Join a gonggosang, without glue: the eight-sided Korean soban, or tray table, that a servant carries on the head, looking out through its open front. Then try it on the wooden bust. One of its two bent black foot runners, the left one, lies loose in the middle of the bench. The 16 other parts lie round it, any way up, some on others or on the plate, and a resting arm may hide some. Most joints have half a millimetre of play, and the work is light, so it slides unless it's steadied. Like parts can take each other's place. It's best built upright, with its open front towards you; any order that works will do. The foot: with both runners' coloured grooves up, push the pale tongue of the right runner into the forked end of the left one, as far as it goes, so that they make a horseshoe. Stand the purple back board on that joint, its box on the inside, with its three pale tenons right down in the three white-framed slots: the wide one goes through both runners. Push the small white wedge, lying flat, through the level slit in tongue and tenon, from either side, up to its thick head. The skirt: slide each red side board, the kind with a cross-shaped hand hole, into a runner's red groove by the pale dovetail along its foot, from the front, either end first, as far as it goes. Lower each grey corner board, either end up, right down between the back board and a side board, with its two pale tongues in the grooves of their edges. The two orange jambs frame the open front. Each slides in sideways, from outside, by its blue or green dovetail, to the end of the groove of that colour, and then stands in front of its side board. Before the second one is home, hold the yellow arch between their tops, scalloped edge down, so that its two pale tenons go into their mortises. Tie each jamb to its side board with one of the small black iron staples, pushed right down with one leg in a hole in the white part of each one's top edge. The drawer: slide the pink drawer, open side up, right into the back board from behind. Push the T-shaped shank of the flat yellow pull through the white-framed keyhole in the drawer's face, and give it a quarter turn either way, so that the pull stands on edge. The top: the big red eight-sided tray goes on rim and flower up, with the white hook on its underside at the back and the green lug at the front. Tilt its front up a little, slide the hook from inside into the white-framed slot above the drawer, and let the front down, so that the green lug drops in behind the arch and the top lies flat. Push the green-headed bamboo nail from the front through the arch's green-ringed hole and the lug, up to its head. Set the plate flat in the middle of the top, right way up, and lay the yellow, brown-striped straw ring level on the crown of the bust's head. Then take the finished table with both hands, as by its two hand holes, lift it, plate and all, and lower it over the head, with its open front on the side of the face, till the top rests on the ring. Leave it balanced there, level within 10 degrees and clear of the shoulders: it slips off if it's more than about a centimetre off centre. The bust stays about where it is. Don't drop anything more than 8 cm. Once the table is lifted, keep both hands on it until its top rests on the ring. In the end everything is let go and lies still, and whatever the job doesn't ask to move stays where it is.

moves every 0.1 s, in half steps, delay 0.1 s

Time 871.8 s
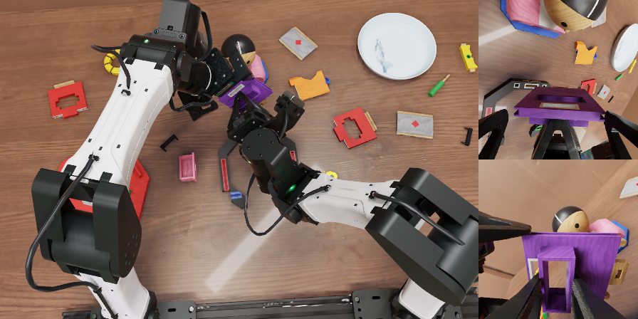C571 R500677342473519594564577503027 L494669346554581523573442536092

L500496500
L500496500
L500496500
L500496500
L500496500
L500496500
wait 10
L509502502501504498500
L516508502502506497500
L521518506502506497500
L523530503
L520534501
L518536499493502502500
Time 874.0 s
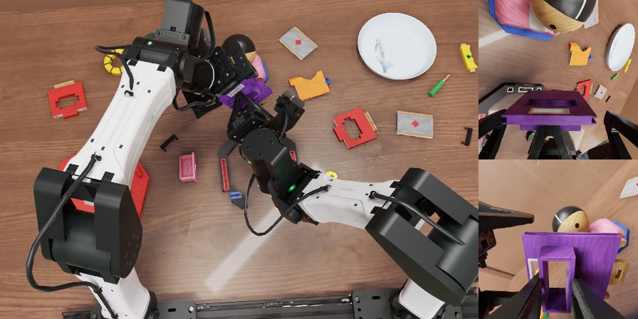C571 R500677342473519594564577503027 L496669347556579525572439532092

L520540501493502502500
L522542502493502502500
L518542499493502502500
L517540501493500502500
